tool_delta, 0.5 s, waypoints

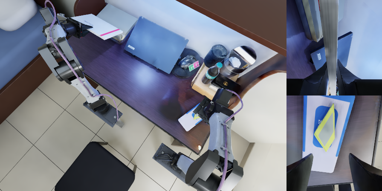R 315 786 134, 22 95 21, 74 -2 -68, 62. L -302 666 612, 46 51 72, 28 -86 43, 12. Camera 853, 0 95 31, 100 0 0

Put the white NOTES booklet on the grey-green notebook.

R495634387487511538499 L517535606497500497488
